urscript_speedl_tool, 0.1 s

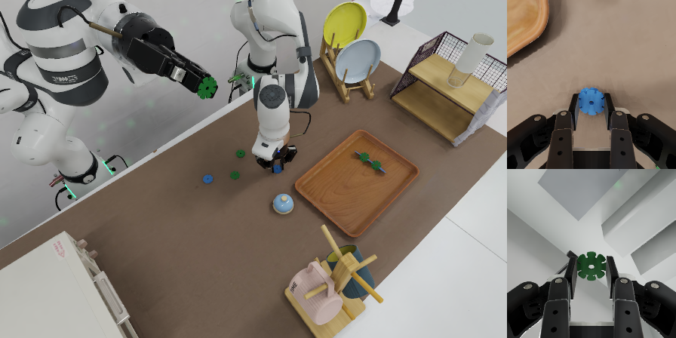R -75 321 355, 69 -6 -72, 54 71 46, 32. L 75 943 633, 9 100 2, -97 9 -24, 32. Camera 957, 0 83 55, 100 1 0

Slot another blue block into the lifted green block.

speedl(in_tool([0.000, 0.000, 0.000, 0.00, 0.00, 0.00]), a=5) # right
rq_move(255) # right
speedl(in_tool([-0.063, -0.004, 0.001, -0.17, 0.02, 0.00]), a=5) # left
rq_move(194) # left
